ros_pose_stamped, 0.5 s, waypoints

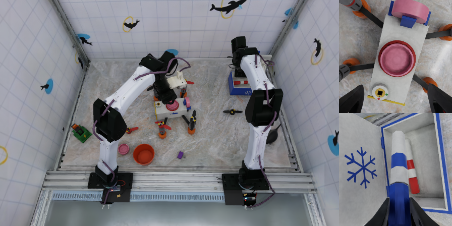R 517 -350 167, 39 -46 -80, -86 14 -49, 19. L 343 41 187, 11 -22 -97, -91 -42 -1, 67. Camera -172 14 950, 49 2 -87, 1 -100 -2
right_pose: {position: {x: 0.5166, y: -0.3499, z: 0.1668}, orientation: {x: -0.575, y: 0.755, z: -0.316, w: 0.015}}
right_gripper: {position: 0.0193}
left_pose: {position: {x: 0.3432, y: 0.0408, z: 0.1873}, orientation: {x: 0.836, y: -0.535, z: 0.105, w: 0.063}}
left_gripper: {position: 0.0667}

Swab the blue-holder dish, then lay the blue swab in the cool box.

right_pose: {position: {x: 0.5176, y: -0.3644, z: 0.1487}, orientation: {x: -0.577, y: 0.754, z: -0.314, w: 0.015}}
right_gripper: {position: 0.0000}
left_pose: {position: {x: 0.3496, y: 0.0292, z: 0.1582}, orientation: {x: 0.832, y: -0.538, z: 0.117, w: 0.071}}
left_gripper: {position: 0.0674}
